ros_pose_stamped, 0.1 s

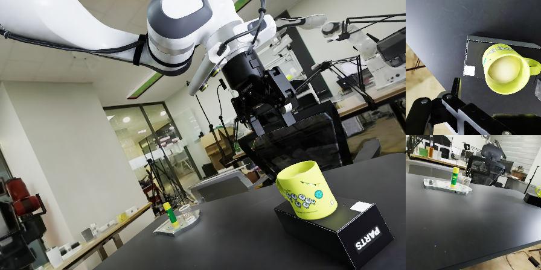R 569 -367 265, 0 0 -100, 54 84 0, 87. Camera 175 -500 309, 80 60 4, 55 -70 -45
pose: {position: {x: 0.5690, y: -0.3666, z: 0.2650}, orientation: {x: -0.279, y: -0.960, z: 0.001, w: 0.002}}
gripper: {position: 0.0874}

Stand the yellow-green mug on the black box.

finished: true
